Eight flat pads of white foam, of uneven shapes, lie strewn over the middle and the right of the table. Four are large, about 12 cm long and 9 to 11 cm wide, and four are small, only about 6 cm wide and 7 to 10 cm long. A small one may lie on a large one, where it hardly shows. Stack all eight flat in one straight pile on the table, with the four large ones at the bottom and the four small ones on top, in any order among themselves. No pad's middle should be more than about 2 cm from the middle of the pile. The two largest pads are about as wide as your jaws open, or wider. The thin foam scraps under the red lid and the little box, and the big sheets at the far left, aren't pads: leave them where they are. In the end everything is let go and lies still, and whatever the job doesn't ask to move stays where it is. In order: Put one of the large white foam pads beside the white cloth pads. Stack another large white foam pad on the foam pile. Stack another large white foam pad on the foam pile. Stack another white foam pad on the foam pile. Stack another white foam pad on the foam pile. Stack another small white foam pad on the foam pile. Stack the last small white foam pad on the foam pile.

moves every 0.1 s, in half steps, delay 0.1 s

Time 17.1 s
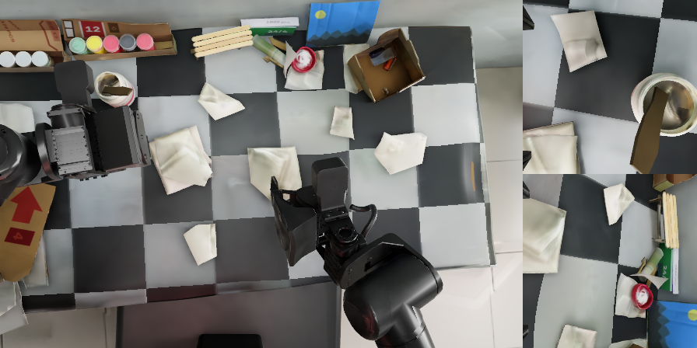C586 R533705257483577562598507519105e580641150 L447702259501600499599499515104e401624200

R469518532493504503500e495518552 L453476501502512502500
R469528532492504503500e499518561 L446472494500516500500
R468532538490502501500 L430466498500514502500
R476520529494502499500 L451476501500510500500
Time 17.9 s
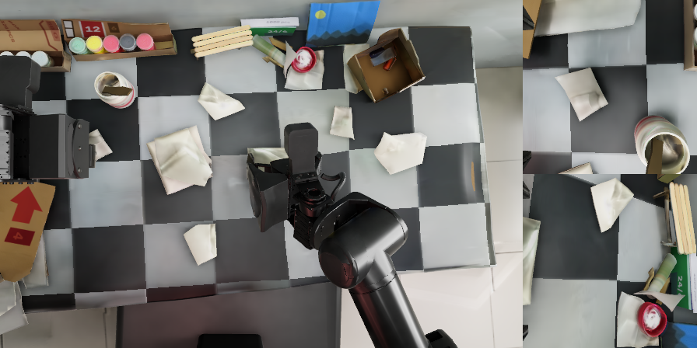C586 R525712265483581556598510514105e575647165 L429693258500600500600500497104e390613199

R493506507 L469486502500506500500
R493502505 L476488501
R496500501e519498519 L480490501502502502500
R498500502e527496520 L484492502
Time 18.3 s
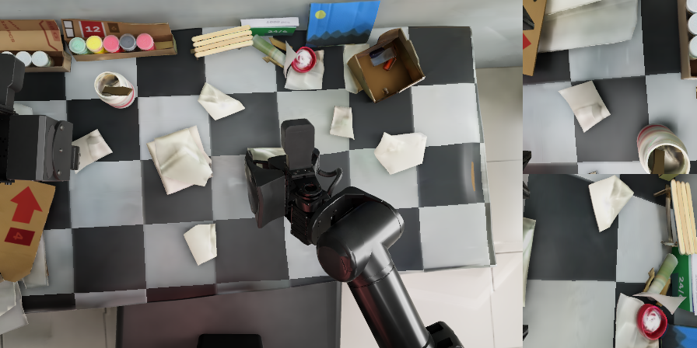C586 R524713266484582555599511513105e576647168 L424691258500600499600500494104e389610199

L486492502502504500500
L486492502
L486492502500502500500
L488492502500504500500
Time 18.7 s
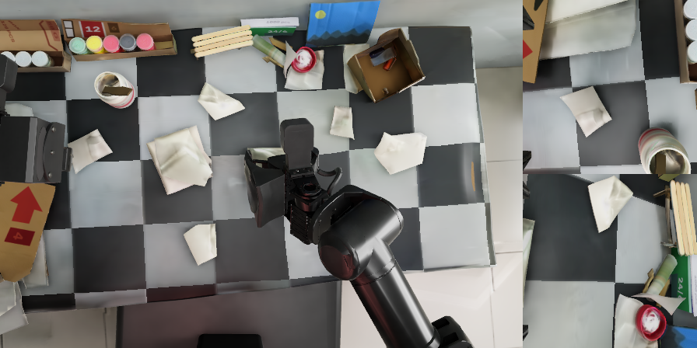C586 R524713266484582555598510514105e579646169 L422689258501600500600499492104e388609198

Re526494518 L490494503e492484503
Re522496515 L492498501e492486501
L494500501
hold
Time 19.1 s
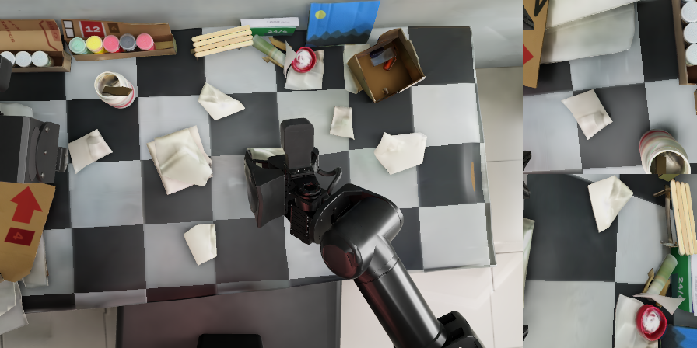C586 R524713266484582555598509515105e581646171 L421689258501600500600499490104e387607199

hold
hold
hold
hold
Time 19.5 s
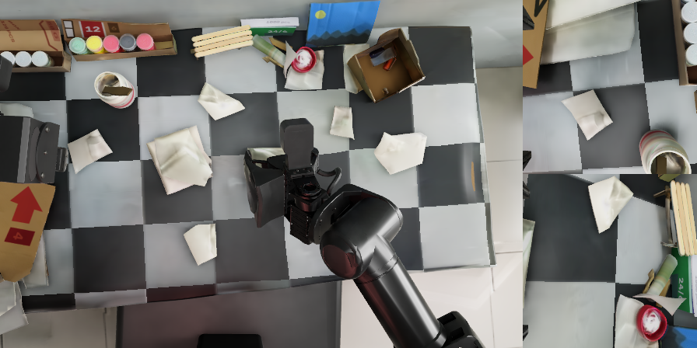C586 R524713266484582555598510514105e581646171 L420689258501600500600499490104e387607199

hold
hold
R500506500
R500510500
R500510500
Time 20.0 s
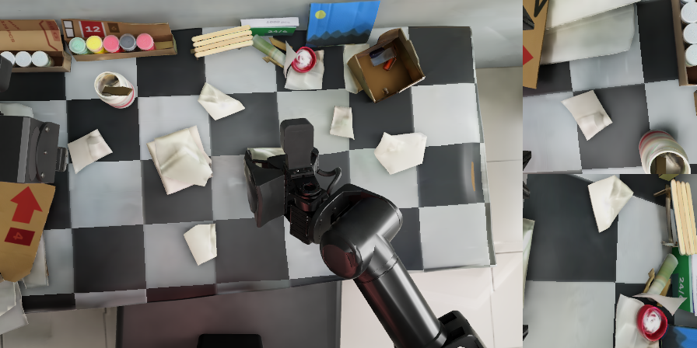C586 R524714266484582555599510514105e581646171 L420689258500600500600500490104e387607199

R502510500498500500500
R502512502e510498512
R500510502e512498512
R502512502
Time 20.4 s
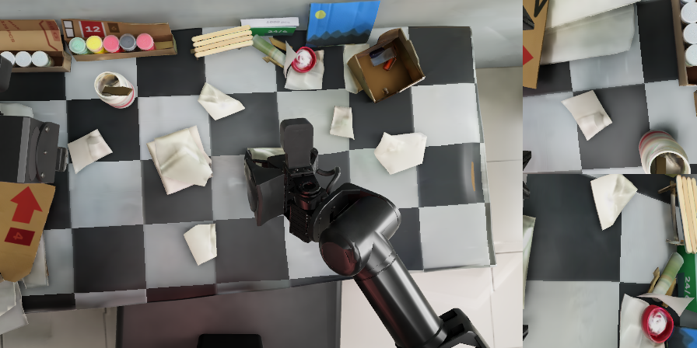C586 R524716266484582555599510514105e582646172 L420689258500600500600500490104e387607199

R500512500
R500510500
R498510500
R498512500
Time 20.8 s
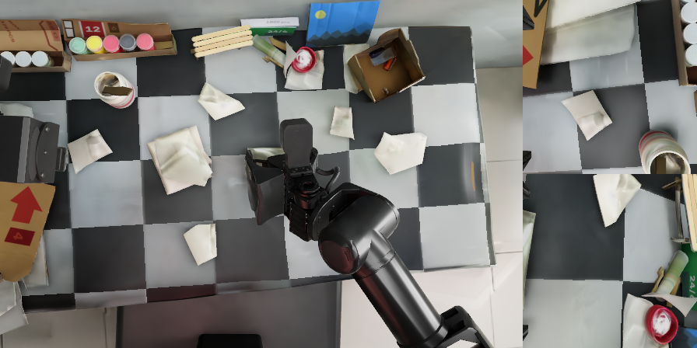C586 R525718266484582555599510514105e582646173 L420689258500600500600500490104e387607199

R498512500
R498508500e509498509
R496506499e511498510
R500508500
